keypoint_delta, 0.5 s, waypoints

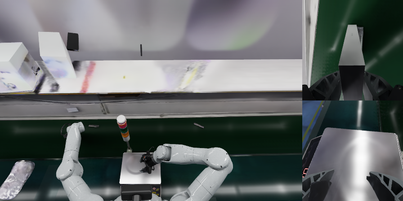R -62 1077 341, -64 76 -6, -9 0 100, 58. L -683 1116 616, -55 79 27, 43 55 -71, 22. Camera 1235, 0 74 67, 100 -1 0

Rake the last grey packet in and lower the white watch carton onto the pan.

R500500500500500504500500495 L494482483513505496535536470
